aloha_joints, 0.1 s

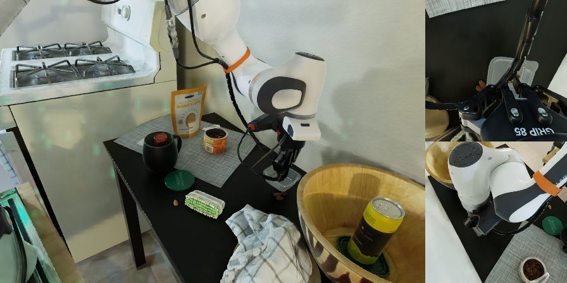R joints 1 48 -19 -93 20 138 59, 660 -191 32, 1 0 -100, 100 4 1, 20. Camera 95 -437 502, 61 58 -54, 71 -70 5
[0.016, 0.841, -0.338, -1.620, 0.355, 2.413, 1.031, 0.22]

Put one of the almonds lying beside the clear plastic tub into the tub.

[0.021, 0.837, -0.340, -1.626, 0.353, 2.412, 1.033, 0.00]
